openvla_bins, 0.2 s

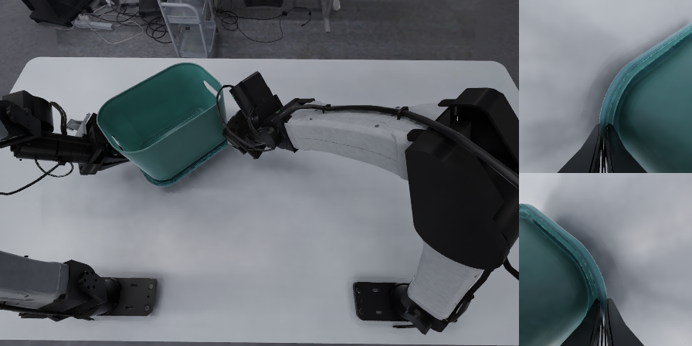R -70 -84 583, -54 3 84, 68 60 41, 6. L -334 -43 570, 56 6 82, 70 -57 -44, 5. Camera 555, 0 -39 -92

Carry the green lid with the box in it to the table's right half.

149 134 126 128 131 135 0 148 127 129 128 131 135 0
